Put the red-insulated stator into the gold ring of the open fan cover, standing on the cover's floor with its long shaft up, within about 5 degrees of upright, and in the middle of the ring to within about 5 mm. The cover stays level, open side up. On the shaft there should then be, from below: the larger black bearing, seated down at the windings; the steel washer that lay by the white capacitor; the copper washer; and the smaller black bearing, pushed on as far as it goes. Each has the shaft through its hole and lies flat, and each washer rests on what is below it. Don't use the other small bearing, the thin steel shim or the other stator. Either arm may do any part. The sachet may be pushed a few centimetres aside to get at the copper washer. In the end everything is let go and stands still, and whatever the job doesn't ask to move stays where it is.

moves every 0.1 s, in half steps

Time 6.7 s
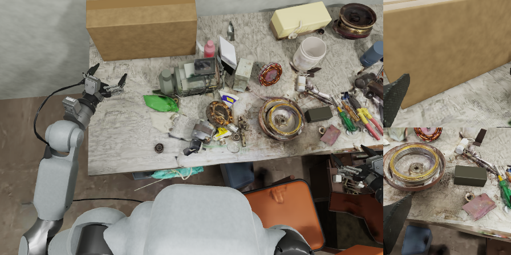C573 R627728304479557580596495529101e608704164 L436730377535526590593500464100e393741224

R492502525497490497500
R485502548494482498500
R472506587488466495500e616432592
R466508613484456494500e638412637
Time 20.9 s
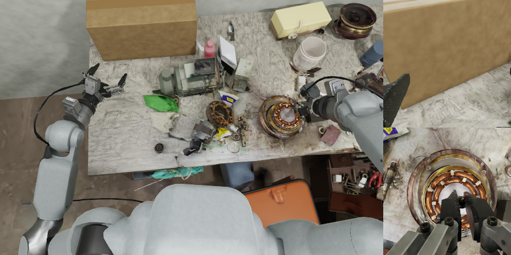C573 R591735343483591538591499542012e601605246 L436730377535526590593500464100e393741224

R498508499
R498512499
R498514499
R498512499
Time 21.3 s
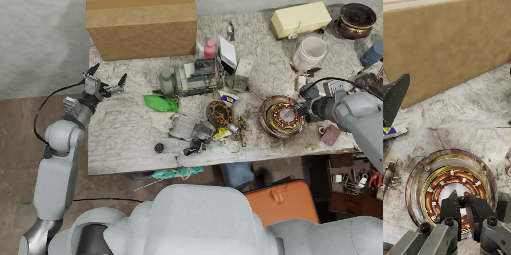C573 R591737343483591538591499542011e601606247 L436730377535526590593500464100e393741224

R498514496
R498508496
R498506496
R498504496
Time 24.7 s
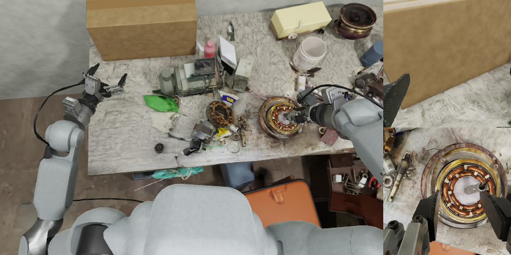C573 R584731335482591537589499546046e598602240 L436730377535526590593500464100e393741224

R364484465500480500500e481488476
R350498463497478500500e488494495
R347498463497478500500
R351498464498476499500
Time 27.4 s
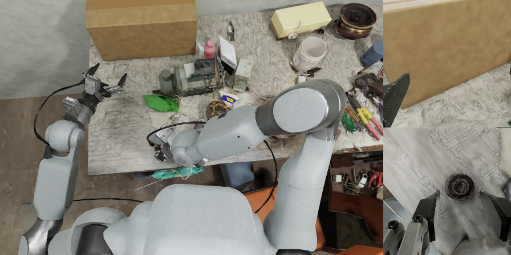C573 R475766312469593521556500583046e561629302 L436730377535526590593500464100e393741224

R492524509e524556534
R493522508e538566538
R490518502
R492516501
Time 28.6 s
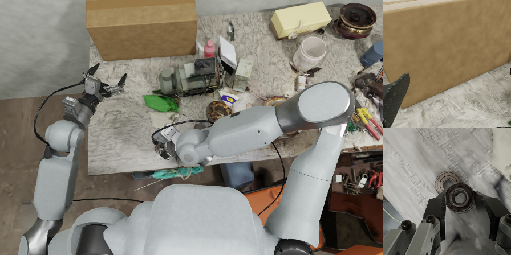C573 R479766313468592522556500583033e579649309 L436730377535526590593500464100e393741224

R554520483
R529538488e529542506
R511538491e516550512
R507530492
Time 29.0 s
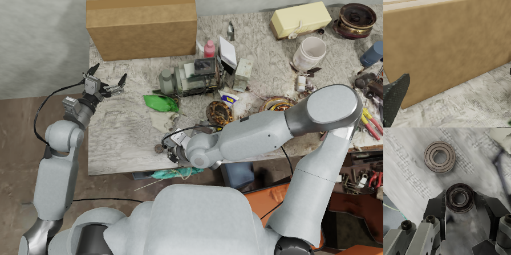C573 R484772311469592521556500583032e586653309 L436730377535526590593500464100e393741224

R501514498
R503504503
R502502501
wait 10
R503502500498500499517
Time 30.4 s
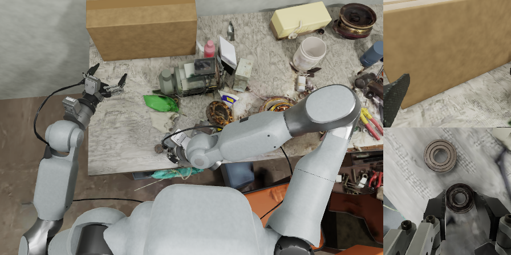C573 R484773311468592521556500583033e586655309 L436730377535526590593500464100e393741224

R503502500498500499517
R497480500500500500515
R487456500500500503505e509486492
R455458501e479496506
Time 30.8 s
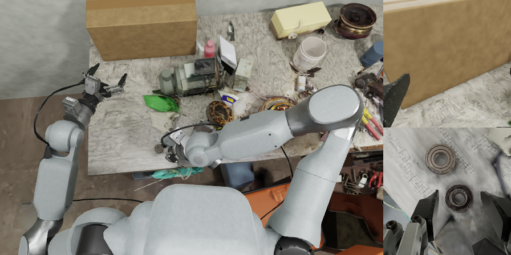C573 R483769311469593521556500583048e585654309 L436730377535526590593500464100e393741224

R428474501
R439498503
R467516511
R489516506e494530510
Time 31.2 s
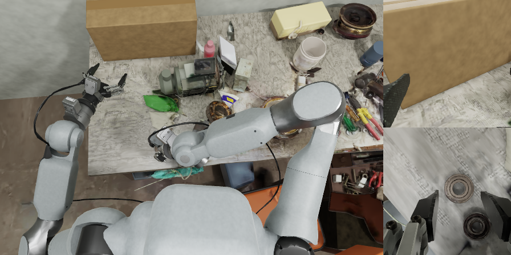C573 R474770312469593521556500583048e578656312 L436730377535526590593500464100e393741224

R496504502e503522505
R496496499
R496496502
R499496502
R499496502
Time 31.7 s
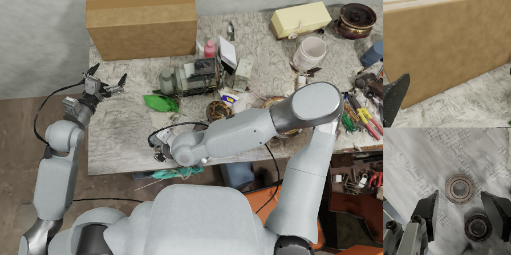C573 R474770312469593521556500583048e578658313 L436730377535526590593500464100e393741224

R499496502
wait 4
R497508500
R495516503
R493522502
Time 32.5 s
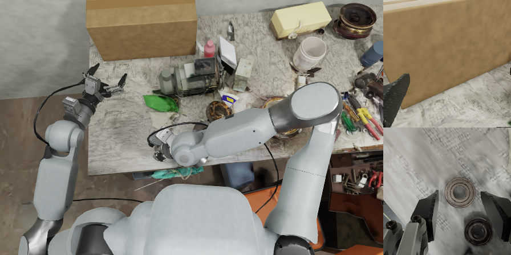C573 R473771312468592521556500583048e578659313 L436730377535526590593500464100e393741224

R495520503e496534507
R497512500498500499460e503532505
R498506499498502499460
R499502502500502500463
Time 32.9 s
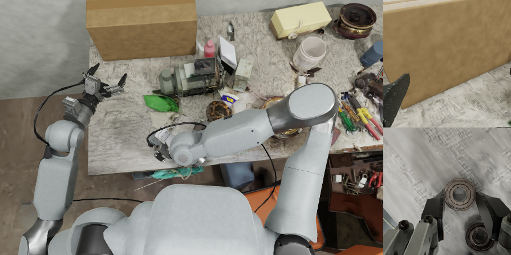C573 R473773313469593521556500583035e578663314 L436730377535526590593500464100e393741224

R497502500500500500466
R498476499500500500466
R498452499500500500466e515482492
R512416508e534456479
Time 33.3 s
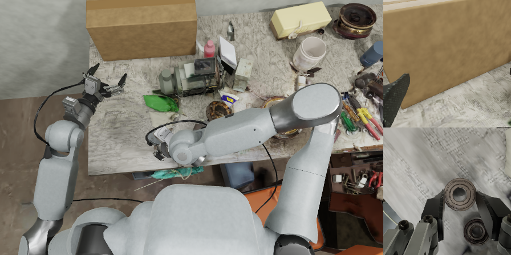C573 R473767313469593521556500583035e581660312 L436730377535526590593500464100e393741224

R526398507502502501490
R552386516502508501490
R574386519502510501490
R588390526504510501490e594408407
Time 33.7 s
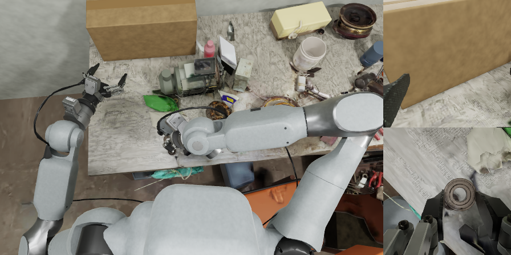C573 R485745316470593522561501579035e596647301 L436730377535526590593500464100e393741224

R594396523503510500490e590410393
R614418530504512498490
R622436534503512500490
R631464529500512500490e553406347
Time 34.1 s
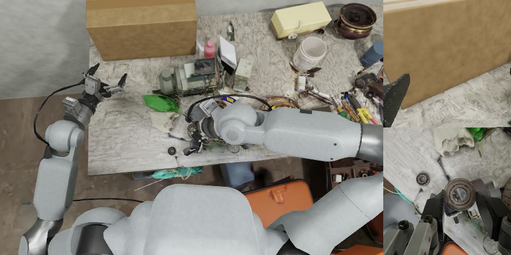C573 R507730321471593524566502575035e613633278 L436730377535526590593500464100e393741224

R642478538503514497490e522398342
R652492538501516496490
R650496537501516498490
R647496537500518500490
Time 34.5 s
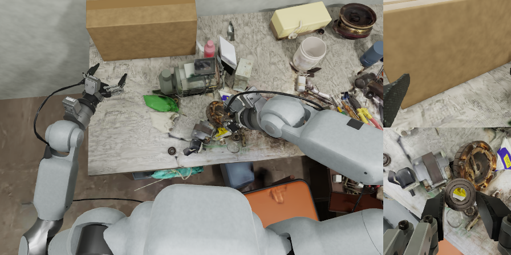C573 R535728327474593527572500570035e618621252 L436730377535526590593500464100e393741224

R647496537500518500490e507480416
R646494539501516498490e505488430
R648494540501516498490
R640496539502516501490
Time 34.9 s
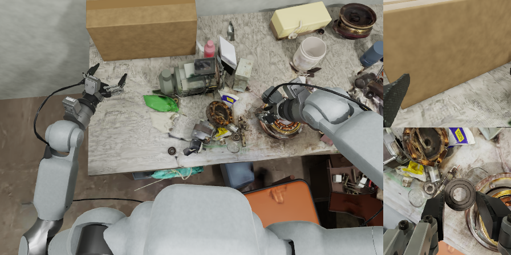C573 R563728334477593529578500563035e621620239 L436730377535526590593500464100e393741224

R637498537500514503490e511508469
R620506532500510500490e495494488
R609512530501508498490
R575512520
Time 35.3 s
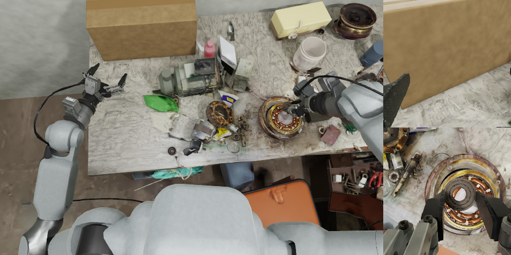C573 R585729340478593531581500559035e622621236 L436730377535526590593500464100e393741224

R552510513e478478516
R526506507e473470516
R516504500
R503504500
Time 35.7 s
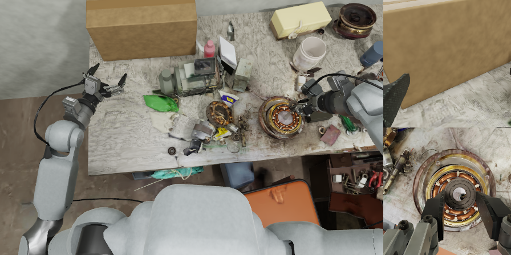C573 R590730341478592531581500558035e620619237 L436730377535526590593500464100e393741224

hold
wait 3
R514500483
R526500467
R524500463e473470476
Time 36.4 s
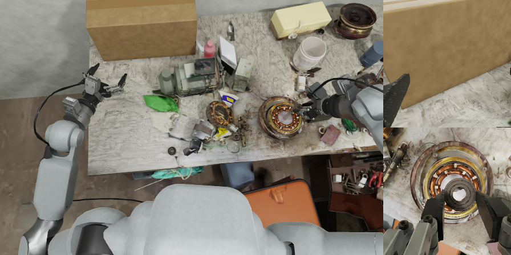C573 R593730338478592531581500558035e620618234 L436730377535526590593500464100e393741224

R517500468e459460489
R514502478
R502504489
R495502496
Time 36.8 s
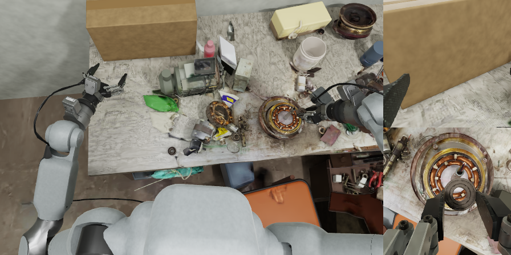C573 R596730334478593531581500558035e615614233 L436730377535526590593500464100e393741224

R497500497
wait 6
R491502516497498500490
R483504535
R486510538497500500490e476486558
R492516528e471482552
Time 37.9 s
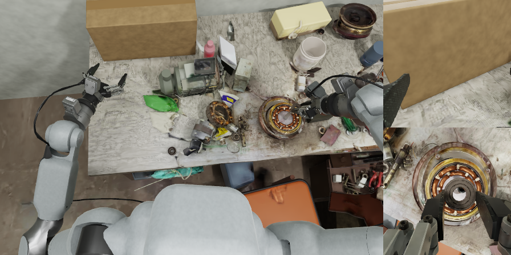C573 R592731339477593529581502559035e613613240 L436730377535526590593500464100e393741224

R500522513
R503524505
R500518503
R499516502e491496516
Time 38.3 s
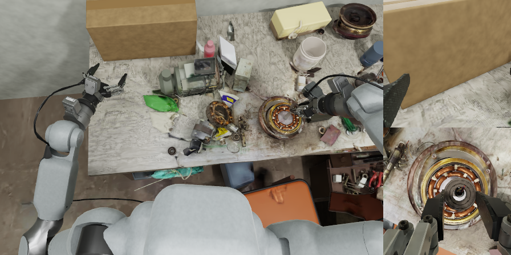C573 R592735341477593529581501559035e612612244 L436730377535526590593500464100e393741224

R499514502e488494516
R503516497
R503512497
R501506498
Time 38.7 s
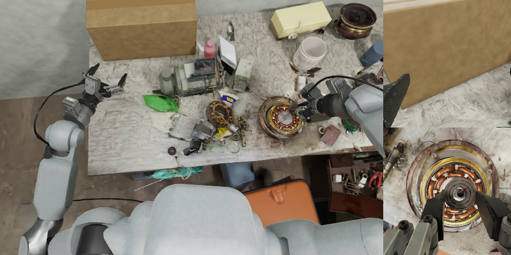C573 R592737340477593529581501559035e611612246 L436730377535526590593500464100e393741224

hold
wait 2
R500526500
R502548501
R498560496
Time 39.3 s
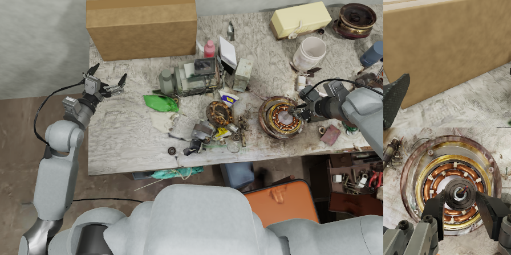C573 R593743341478593529581501558035e612614249 L436730377535526590593500464100e393741224

R495558496
R494556498
R497554497
R497542497e524528515
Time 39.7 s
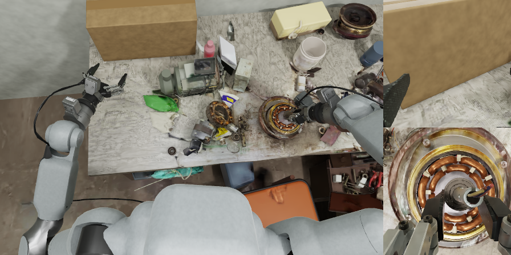C573 R592753340478593529581501559035e616619254 L436730377535526590593500464100e393741224

R497530497e522524508
R497514500
R500506500
R501506498
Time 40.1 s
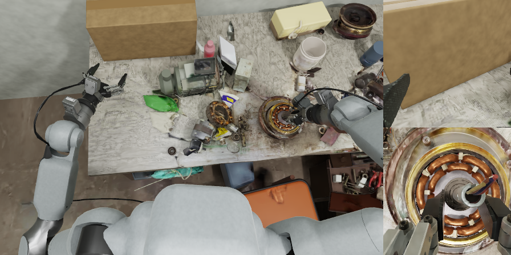C573 R592755341477593529581501559035e618621254 L436730377535526590593500464100e393741224

R501506498
R501506498
R503506497
R503506497
R503506497
R503506497
R503506497
R503506497
R503506497
R503506497
R503506497500500500514
R503504497500500500508
R507480492499502502506
R506454490
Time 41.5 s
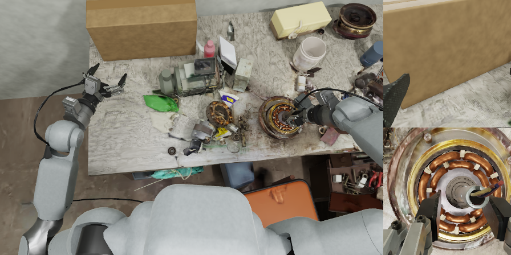C573 R592754339476593528581503558043e617620252 L436730377535526590593500464100e393741224

R513414488
R517388480
R539390504501518496500
R556408524501536496500
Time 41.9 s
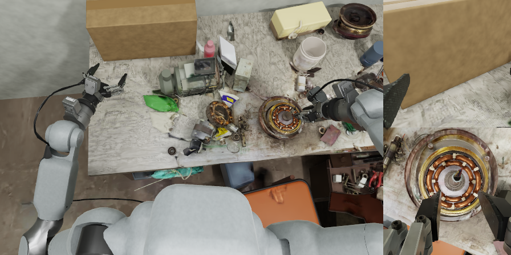C573 R597735338479593529586503551043e612612243 L436730377535526590593500464100e393741224

R577468564498560496500
R591520594497578495500e464492591
R572574588493572496500e460508632
R554600581492562493500
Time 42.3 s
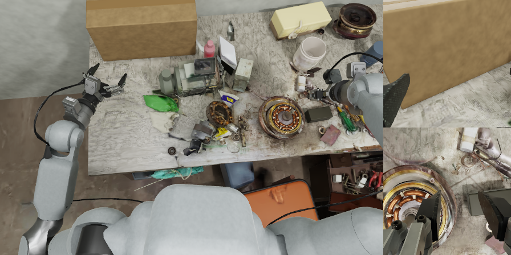C573 R612740354498594533600502501043e605612258 L436730377535526590593500464100e393741224

R535622567493550496500
R520626562495540496500
R514614549497524497500
R507598538498510499500e541584554
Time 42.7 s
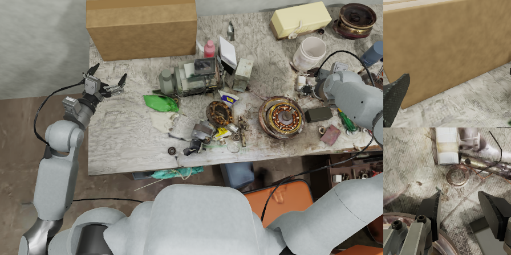C573 R616764365508595530597499477043e604624279 L436730377535526590593500464100e393741224

R508568528e554570520
R500546521
R500518516
R502504507e508510499
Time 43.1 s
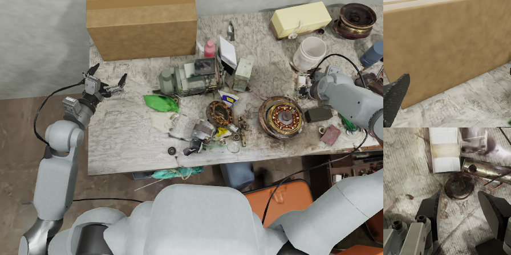C573 R617772368508595530597499476043e610633282 L436730377535526590593500464100e393741224

R500496506e510504495
R499498504
R502498504
R503498503
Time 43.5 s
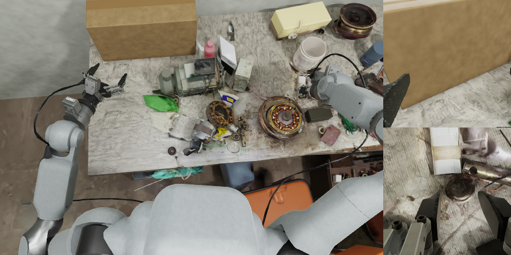C573 R617772368508595530597500476043e611634282 L436730377535526590593500464100e393741224

hold
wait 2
R500506503
R502512504
R500514503e521522494
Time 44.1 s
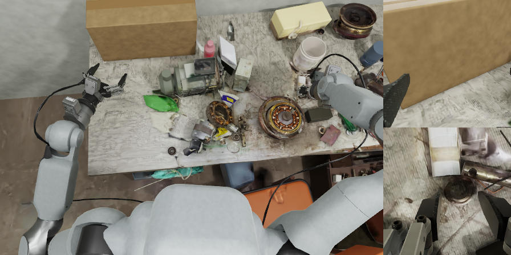C573 R617773369508595530597499476043e612635282 L436730377535526590593500464100e393741224

R500510503e528522489
R497506503
R497504503
R500504503
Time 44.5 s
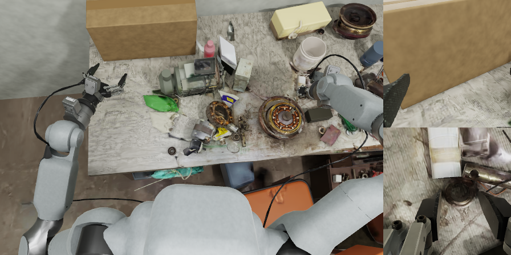C573 R617774369508595530597500476043e615638281 L436730377535526590593500464100e393741224

R500506503e518516492
R500506500500500500486e522518490
R497506497500500503486
R498506496499500502490
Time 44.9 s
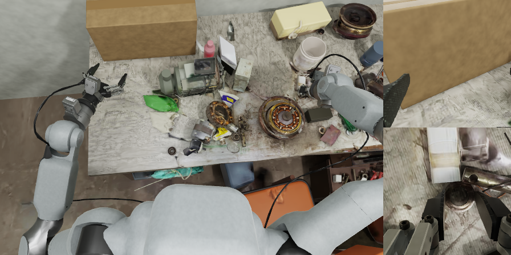C573 R618774370508595531597500476034e617639279 L436730377535526590593500464100e393741224

R497506495497500500494
R497484492498500499494
R495462488500500500494e517488468
R490426487502496501504e521472445
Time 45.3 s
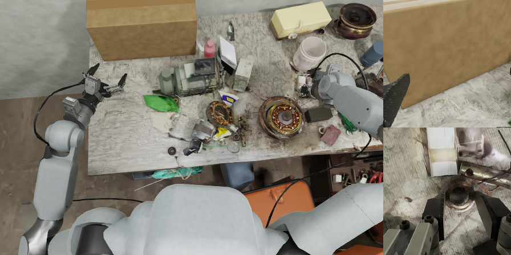C573 R618770368508595530597499476034e619637275 L436730377535526590593500464100e393741224

R486406485502492501500
R470390477502470501500
R459388462500452500500
R451384453502444501500
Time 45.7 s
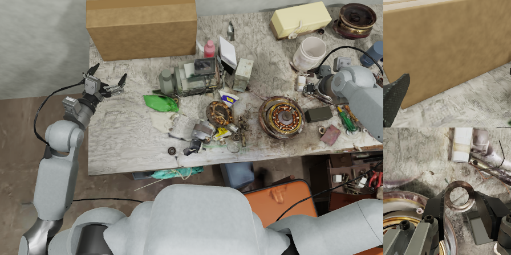C573 R611749361500595530600499502034e621629261 L436730377535526590593500464100e393741224

R444382452502440501500e473428424
R441396446502446501500e456422435
R444408439503450497500
R443456435501472498500
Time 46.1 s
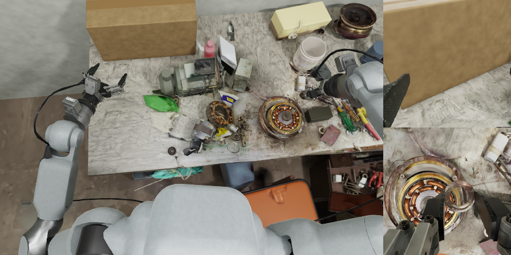C573 R600730351489595529593499538034e616618247 L436730377535526590593500464100e393741224

R439492436502490501500e468460457
R450512444e456456481
R473510458
R489504480
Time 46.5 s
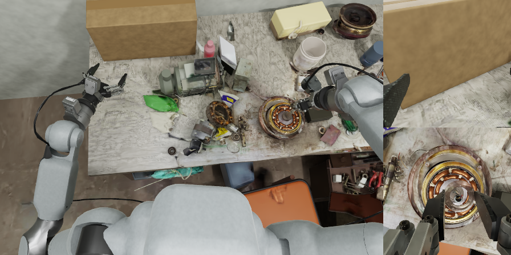C573 R591731342487595529591500540034e611612242 L436730377535526590593500464100e393741224

R494500492e486488501
Re486490504
hold
hold
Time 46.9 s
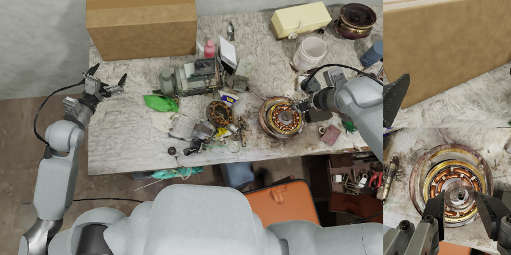C573 R591730341487595529591500540034e610611242 L436730377535526590593500464100e393741224

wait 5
R504514498497500503500
R510528495
R513534498497502503500e480490530
R507530498e464480535
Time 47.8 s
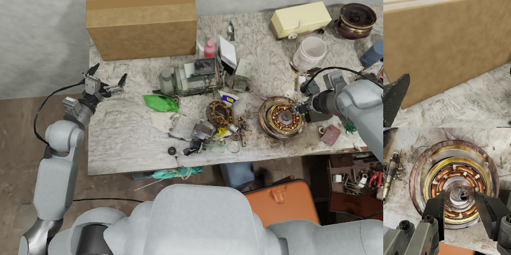C573 R591735341485595528591503541034e609611245 L436730377535526590593500464100e393741224

R510532498
R505534497
R501548498e489502538
R498560499e491508547
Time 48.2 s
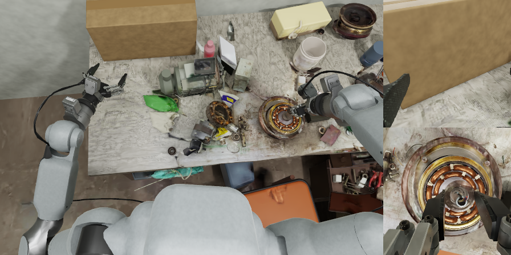C573 R592742342485595528592502540034e606610252 L436730377535526590593500464100e393741224

R502564494
R500556494
R497542497
R496532499
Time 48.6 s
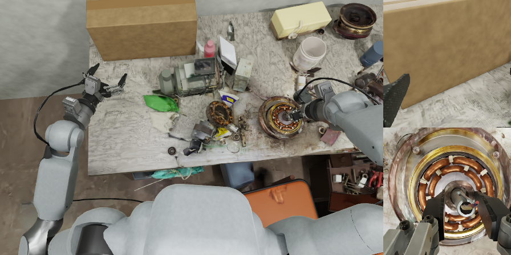C573 R592752341486595528592502540034e607613258 L436730377535526590593500464100e393741224

R497516500
R498506499
hold
hold
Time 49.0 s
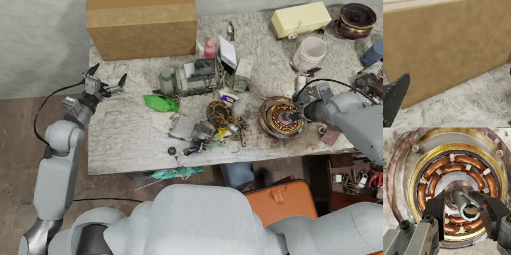C573 R592753341486595527592502540034e608614259 L436730377535526590593500464100e393741224

R499500502502498501514
R499500502502498501507
R502478494
R506456487
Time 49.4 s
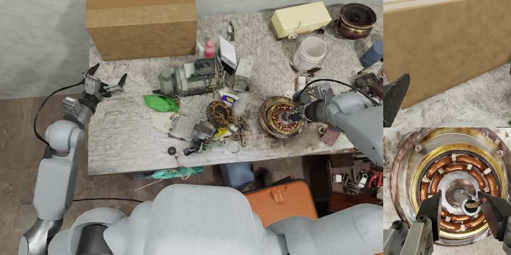C573 R592751340485595527591503541042e607613256 L436730377535526590593500464100e393741224

R513418479
R516394472
R555420476494486492500
R592462476486470485500e474484506
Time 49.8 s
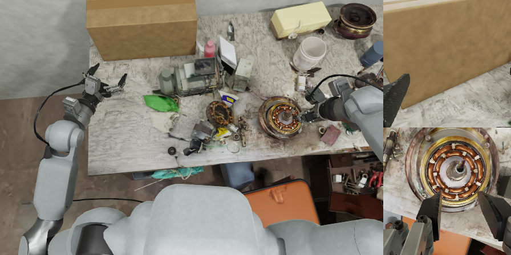C573 R598736333485596522587503549041e604607247 L436730377535526590593500464100e393741224

R623514492483464480500e490510560
R633550499480458477500
R622574500477462480500
R615578501482466482500
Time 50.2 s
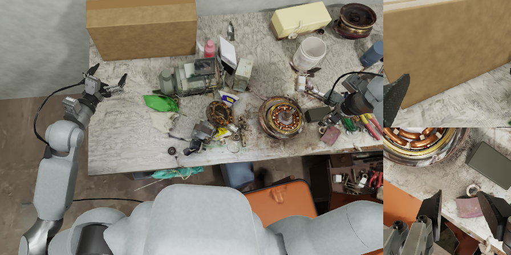C573 R622745332496600505570499572041e604613261 L436730377535526590593500464100e393741224

R581588504488476487500e537562564
R553596503492488493500e542566549
R524594502
R517588504
